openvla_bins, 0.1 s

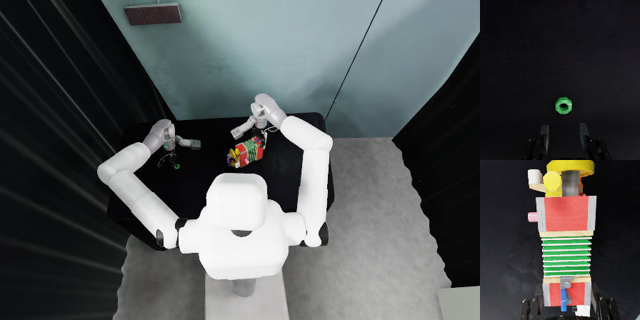R 93 -100 1332, 0 48 88, -48 -77 42, 60. L -348 2 1373, -7 50 86, 11 86 -49, 44. Camera 1278, 0 -48 -88

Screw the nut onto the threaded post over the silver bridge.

128 128 128 128 128 128 69 129 129 130 128 130 127 156
